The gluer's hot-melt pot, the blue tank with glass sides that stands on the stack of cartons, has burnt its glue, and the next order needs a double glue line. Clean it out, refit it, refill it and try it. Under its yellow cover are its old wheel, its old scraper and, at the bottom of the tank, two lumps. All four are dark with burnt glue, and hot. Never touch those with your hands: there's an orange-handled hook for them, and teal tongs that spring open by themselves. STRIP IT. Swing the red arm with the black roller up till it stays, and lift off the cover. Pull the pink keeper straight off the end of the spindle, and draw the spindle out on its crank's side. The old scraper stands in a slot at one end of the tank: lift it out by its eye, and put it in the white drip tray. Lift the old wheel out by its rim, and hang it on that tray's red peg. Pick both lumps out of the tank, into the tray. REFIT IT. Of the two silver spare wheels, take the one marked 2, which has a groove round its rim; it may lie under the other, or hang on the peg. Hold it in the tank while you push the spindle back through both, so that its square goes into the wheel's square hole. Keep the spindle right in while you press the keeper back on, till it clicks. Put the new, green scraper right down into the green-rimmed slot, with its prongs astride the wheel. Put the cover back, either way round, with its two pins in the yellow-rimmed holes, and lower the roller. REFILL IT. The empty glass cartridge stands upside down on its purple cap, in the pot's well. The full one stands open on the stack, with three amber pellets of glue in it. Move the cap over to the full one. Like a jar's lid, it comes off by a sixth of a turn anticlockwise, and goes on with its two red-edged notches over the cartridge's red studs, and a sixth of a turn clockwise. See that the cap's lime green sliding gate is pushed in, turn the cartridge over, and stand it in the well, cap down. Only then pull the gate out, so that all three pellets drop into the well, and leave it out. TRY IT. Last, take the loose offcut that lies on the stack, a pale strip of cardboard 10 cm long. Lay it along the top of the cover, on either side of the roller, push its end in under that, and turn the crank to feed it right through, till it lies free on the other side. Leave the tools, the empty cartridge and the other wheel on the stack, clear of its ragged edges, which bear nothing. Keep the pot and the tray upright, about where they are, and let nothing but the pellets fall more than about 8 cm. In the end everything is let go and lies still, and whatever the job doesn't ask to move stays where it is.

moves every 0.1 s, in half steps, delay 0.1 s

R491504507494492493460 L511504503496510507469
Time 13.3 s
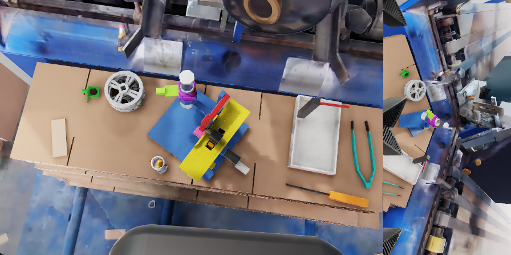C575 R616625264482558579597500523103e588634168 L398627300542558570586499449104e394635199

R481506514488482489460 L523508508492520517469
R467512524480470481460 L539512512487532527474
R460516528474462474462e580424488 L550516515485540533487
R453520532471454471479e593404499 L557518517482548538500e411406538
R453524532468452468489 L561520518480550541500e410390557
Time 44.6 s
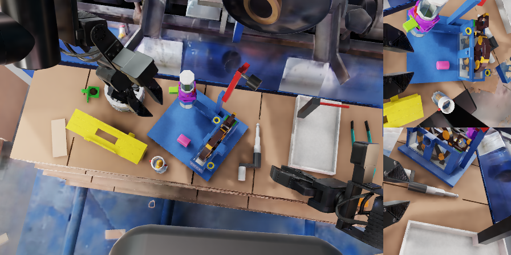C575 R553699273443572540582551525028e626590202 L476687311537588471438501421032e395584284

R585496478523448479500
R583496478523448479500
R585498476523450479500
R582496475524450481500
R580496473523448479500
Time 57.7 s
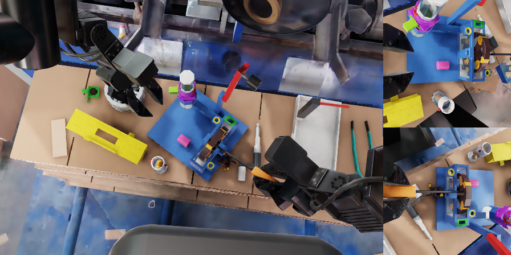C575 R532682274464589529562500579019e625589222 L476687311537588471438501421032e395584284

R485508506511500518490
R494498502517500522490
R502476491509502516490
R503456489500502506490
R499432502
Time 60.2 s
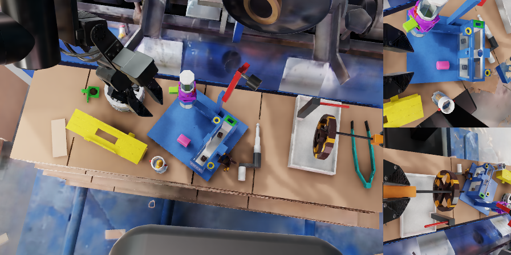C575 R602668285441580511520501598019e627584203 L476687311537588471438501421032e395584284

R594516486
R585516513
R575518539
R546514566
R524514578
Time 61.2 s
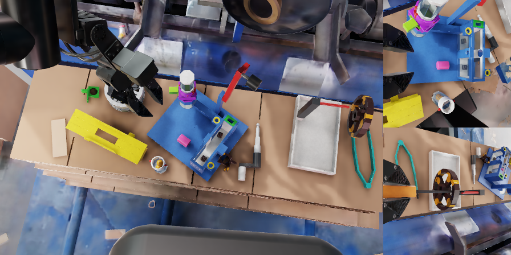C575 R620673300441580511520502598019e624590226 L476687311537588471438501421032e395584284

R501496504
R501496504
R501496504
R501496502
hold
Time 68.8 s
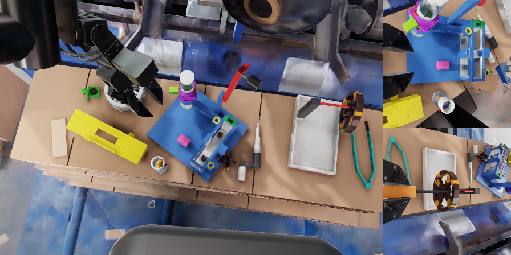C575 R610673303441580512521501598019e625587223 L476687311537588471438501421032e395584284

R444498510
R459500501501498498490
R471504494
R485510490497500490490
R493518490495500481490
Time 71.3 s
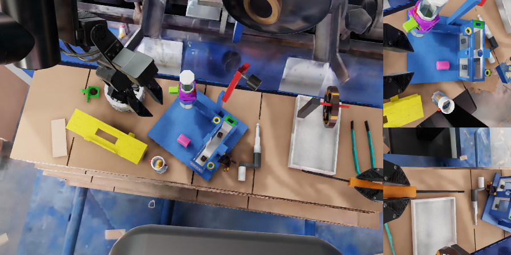C575 R589694263445582515525499597019e626585192 L476687311537588471438501421032e395584284

R480562472
R493556481
R499546490
R499540490
R500524492
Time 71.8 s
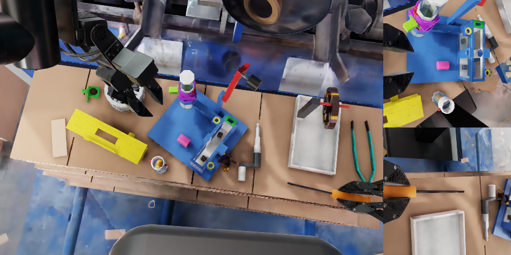C575 R586706261445582514525500597019e627587198 L476687311537588471438501421032e395584284

R500510494
R499504496
R499502496
R499502496
R499502496
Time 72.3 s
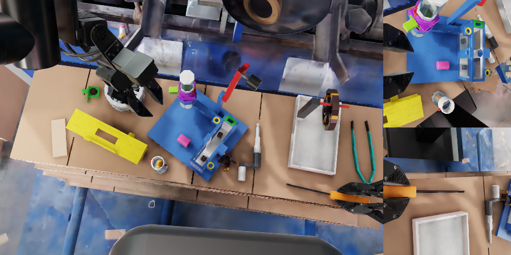C575 R586707260445582514525500597019e627588200 L476687311537588471438501421032e395584284

hold
hold
hold
hold
hold
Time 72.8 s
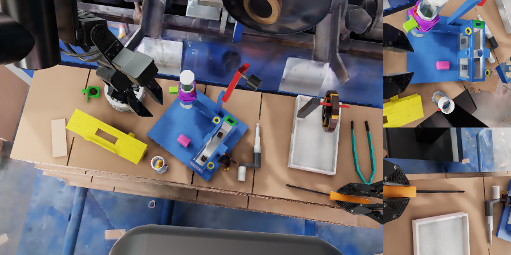C575 R586707260445582513525501597019e627588200 L476687311537588471438501421032e395584284

hold
hold
hold
hold
hold
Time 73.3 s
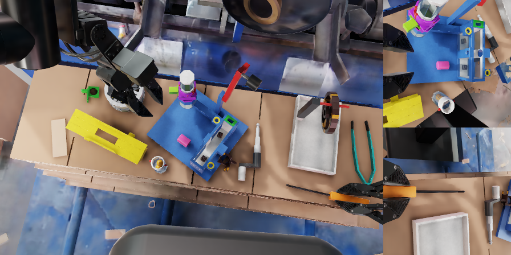C575 R586707260445582513525501597019e627588200 L476687311537588471438501421032e395584284

hold
hold
hold
hold
hold
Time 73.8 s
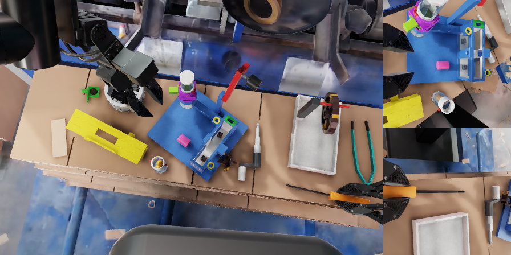C575 R586707260445582513525501597019e627588200 L476687311537588471438501421032e395584284

hold
hold
hold
hold
hold
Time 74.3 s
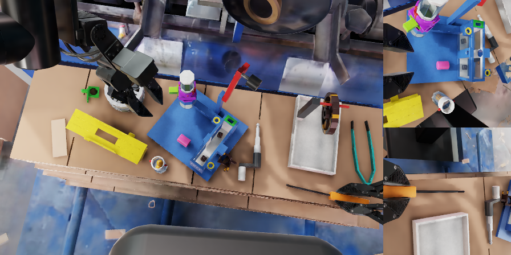C575 R586707260445582513525501597019e627588200 L476687311537588471438501421032e395584284

hold
hold
hold
hold
hold
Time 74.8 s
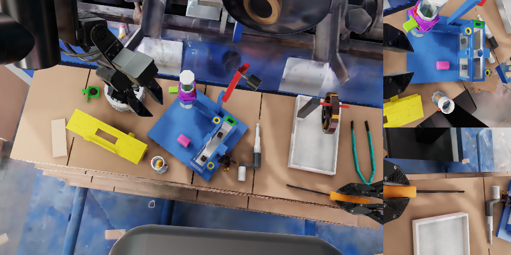C575 R586707260444582513525501597019e627588200 L476687311537588471438501421032e395584284

hold
hold
hold
hold
hold
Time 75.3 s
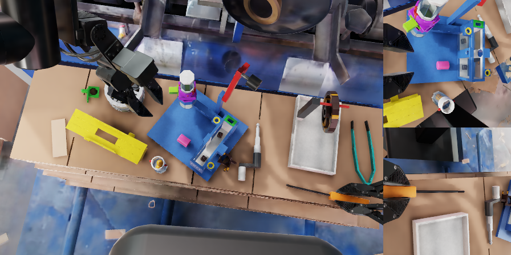C575 R586707260444582513525501597019e627588200 L476687311537588471438501421032e395584284

hold
hold
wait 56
R500500500500500500540
R500500500500500500540
R500500500500500500540
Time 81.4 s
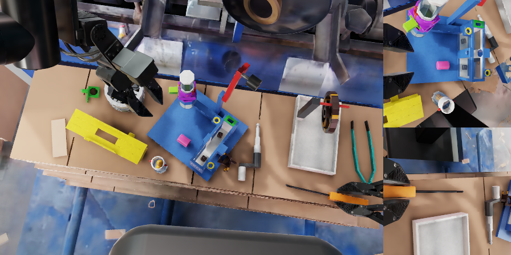C575 R586707260444582513525501597043e627588200 L476687311537588471438501421032e395584284

R500500500500500500523
R500500500500500500511
hold
hold
hold
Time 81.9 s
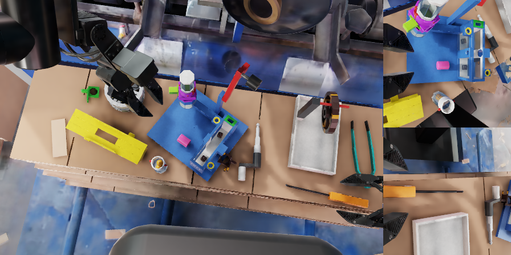C575 R586707260444582513525501597065e627587199 L476687311537588471438501421032e395584284

hold
R504480499
R508460498
R517448510510488491500
R521444517518476482500
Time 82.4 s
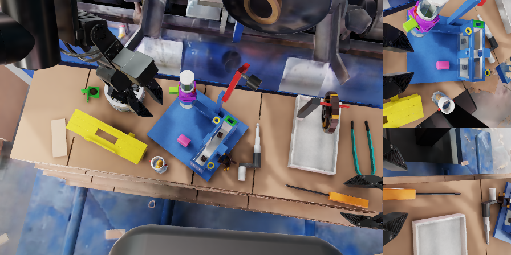C575 R589700259447584512517497598065e626586194 L476687311537588471438501421032e395584284

R520462528525466472500
R521486531529458465500
R516492533531454464500
R517494531532454466500
R515494529530456467500
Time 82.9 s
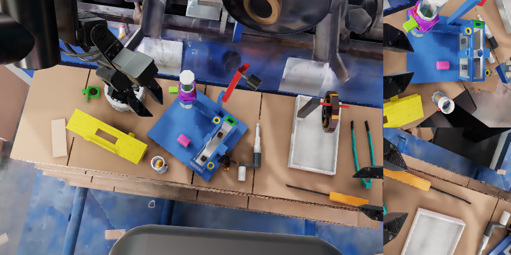C575 R595698265471594518472473592065e626584189 L476687311537588471438501421032e395584284

R516494529529456465500
R515494529529454465500
R514494527529454465500
R513494525529454465500
R513496523530454467500
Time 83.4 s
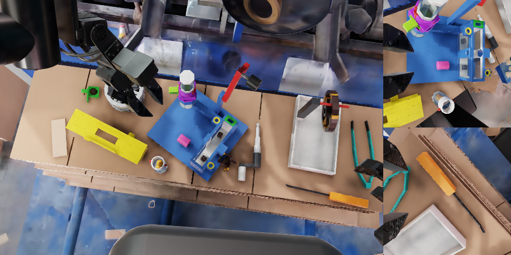C575 R600697273492593537427470561065e625583187 L476687311537588471438501421032e395584284

R512498521528456467500
R514500519528456465500
R512500520528454465500
R511502516526456466500
R510502512523462471500
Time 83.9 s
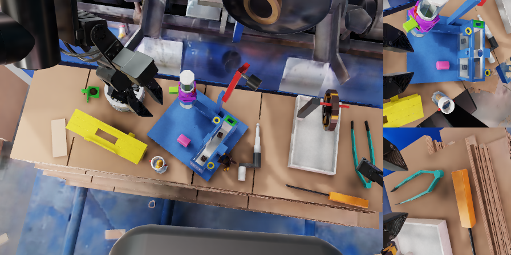C575 R605696280501580560402489517065e625583185 L476687311537588471438501421032e395584284

R507504509520466474500
R508504506513476482500
R502506501507486490500
R502502501505494495500
hold
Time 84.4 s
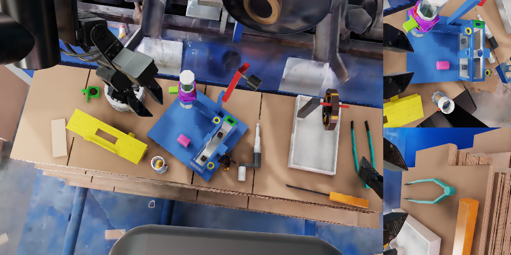C575 R606697282501574567400500501065e625583185 L476687311537588471438501421032e395584284

hold
hold
hold
hold
hold
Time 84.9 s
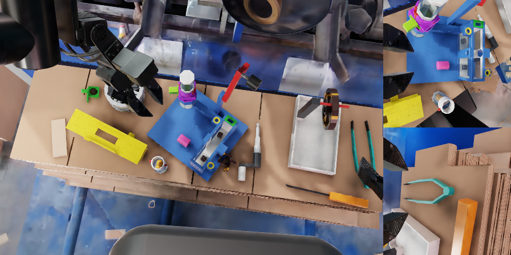C575 R606697281501574567400500501065e625583185 L476687311537588471438501421032e395584284

hold
hold
hold
hold
R502512506
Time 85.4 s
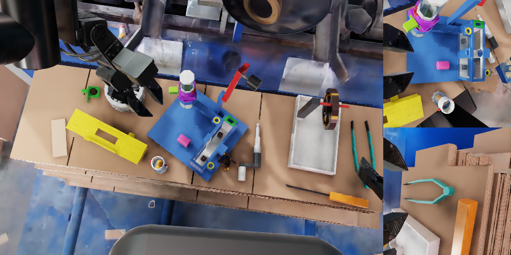C575 R606697282501574567400501501065e625584187 L476687311537588471438501421032e395584284

R503524512
R501540510
R500550506
R498546499
R499536496
